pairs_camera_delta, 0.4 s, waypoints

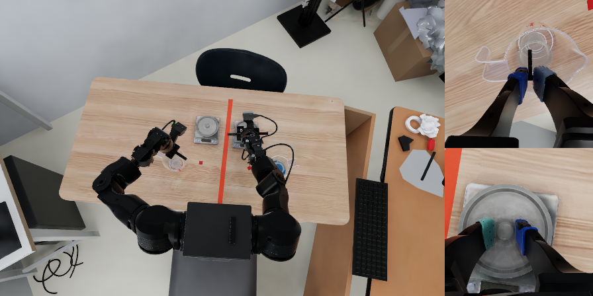R 102 -81 1228, -3 -32 95, 100 -3 3, 17. L -199 14 1095, 1 25 97, 84 53 -15, 7. Camera 1182, 1 -30 -96

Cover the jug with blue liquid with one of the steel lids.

R: position x=+2 y=+1 z=+1 rotation rx=-0.4 ry=+0.2 rz=+0.1 grip=-17 | L: position x=-2 y=+14 z=-4 rotation rx=-1.0 ry=-0.4 rz=+0.7 grip=-7
